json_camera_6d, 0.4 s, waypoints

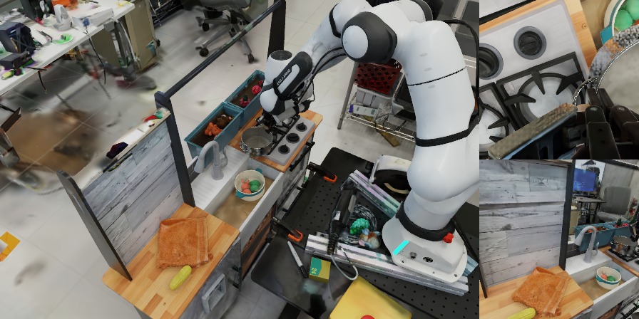R 113 -115 1426, -5 63 78, -81 43 -40, 5. Camera 1267, 0 -66 -75
{"arm": {"position": [0.113, -0.115, 1.426], "rotation": [0.590, 0.649, -0.481, -0.805, 0.433, -0.405], "gripper": 0.005}}

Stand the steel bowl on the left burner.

{"arm": {"position": [0.144, -0.188, 1.519], "rotation": [0.618, 0.652, -0.440, -0.782, 0.446, -0.436], "gripper": 0.000}}
